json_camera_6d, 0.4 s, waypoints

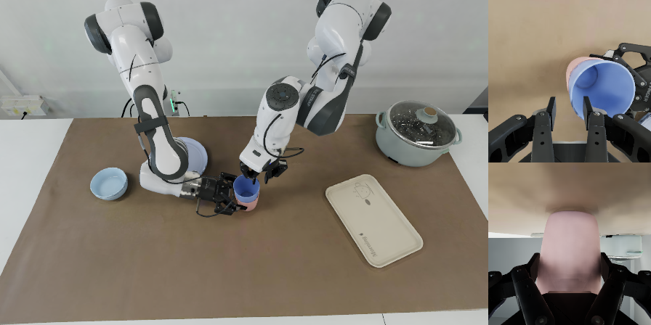R 7 119 931, 94 24 23, 7 -82 56, 74. L 49 53 854, -9 56 82, -99 3 -12, 35. Camera 892, 1 -57 -82
{"right": {"position": [0.007, 0.119, 0.931], "rotation": [-0.321, 0.516, 0.794, 0.071, -0.823, 0.564], "gripper": 0.074}, "left": {"position": [0.049, 0.053, 0.854], "rotation": [0.093, 0.829, -0.552, -0.992, 0.028, -0.124], "gripper": 0.035}}

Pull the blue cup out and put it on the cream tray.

{"right": {"position": [0.007, 0.119, 0.931], "rotation": [-0.321, 0.516, 0.794, 0.072, -0.823, 0.564], "gripper": 0.035}, "left": {"position": [0.044, 0.076, 0.873], "rotation": [0.098, 0.823, -0.560, -0.991, 0.027, -0.134], "gripper": 0.036}}
